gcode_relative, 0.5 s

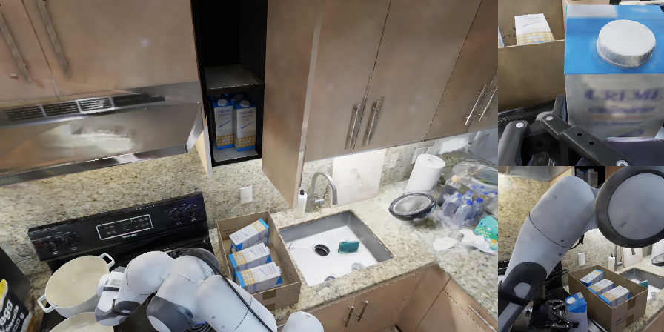R 379 275 138, -12 -93 -34, -99 13 0, 86. Camera -253 157 1198, 81 -15 -57, -18 -98 -1

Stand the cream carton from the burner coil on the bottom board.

G91 G1 X0.0 Y0.2 Z0.0 A-0.1 B-0.1 C0.1 S29.1
